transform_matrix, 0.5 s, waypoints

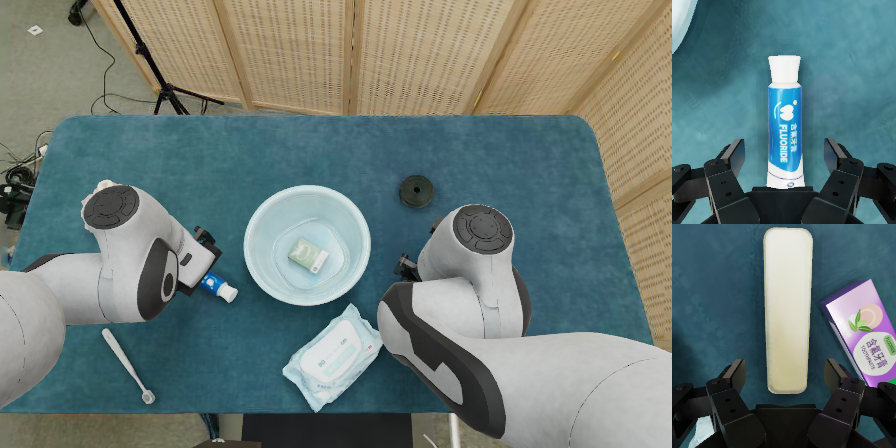R 414 -174 93, 0 0 -100, -44 -90 0, 70. L 429 287 67, 0 0 -100, -88 47 0, 70. Camera 240 -12 856, 36 2 -93, 6 -100 0
right matrix: 0.899 -0.438 -0.004 0.414 -0.438 -0.899 0.000 -0.174 -0.003 0.001 -1.000 0.093; gripper: 0.070
left matrix: -0.469 -0.883 0.003 0.429 -0.883 0.469 0.002 0.287 -0.004 -0.002 -1.000 0.067; gripper: 0.070

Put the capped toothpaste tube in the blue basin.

right matrix: 0.898 -0.440 -0.004 0.414 -0.440 -0.898 -0.001 -0.174 -0.003 0.002 -1.000 0.093
left matrix: -0.469 -0.883 0.003 0.429 -0.883 0.469 0.003 0.289 -0.004 -0.002 -1.000 0.023
